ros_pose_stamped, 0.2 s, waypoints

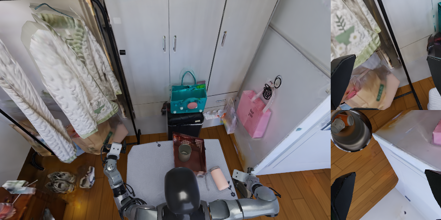R 203 -426 31, 42 -32 -85, 78 -36 52, 81. L 394 316 208, 99 -7 -11, -11 -91 -39, 81. Camera -104 70 1063, 63 -3 -77, -6 -100 -1
right_pose: {position: {x: 0.2034, y: -0.4257, z: 0.0308}, orientation: {x: 0.819, y: 0.505, z: 0.097, w: 0.255}}
right_gripper: {position: 0.0809}
left_pose: {position: {x: 0.3942, y: 0.3157, z: 0.2079}, orientation: {x: -0.723, y: 0.177, z: -0.659, w: 0.110}}
left_gripper: {position: 0.0813}

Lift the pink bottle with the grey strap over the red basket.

right_pose: {position: {x: 0.2074, y: -0.4078, z: 0.0350}, orientation: {x: 0.856, y: 0.447, z: 0.167, w: 0.200}}
right_gripper: {position: 0.0818}
left_pose: {position: {x: 0.3943, y: 0.3157, z: 0.2080}, orientation: {x: -0.723, y: 0.177, z: -0.659, w: 0.110}}
left_gripper: {position: 0.0818}
